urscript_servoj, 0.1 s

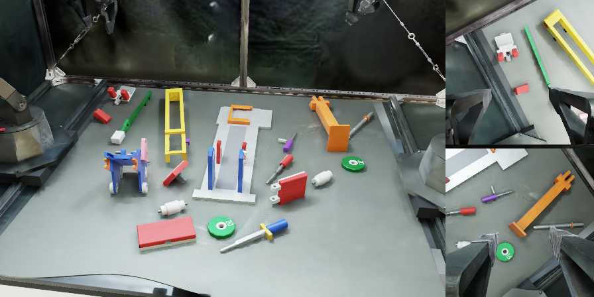R joints 1 -38 21 -28 82 30, 98 -236 343, 44 40 -80, 81 -56 17, 42. L joints 60 -27 25 3 76 -4, 244 345 248, 23 -11 -97, -45 -89 -1, 67. Camera -745 -87 587, 82 11 -56, 13 -99 0
servoj([0.0203, -0.6582, 0.3651, -0.4864, 1.4304, 0.5293]) # right
rq_move(95) # right
servoj([1.0527, -0.4731, 0.4355, 0.0458, 1.3193, -0.0662]) # left
rq_move(0) # left

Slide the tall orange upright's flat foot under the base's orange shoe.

servoj([-0.0620, -0.5148, 0.3097, -0.4036, 1.5177, 0.1752]) # right
rq_move(97) # right
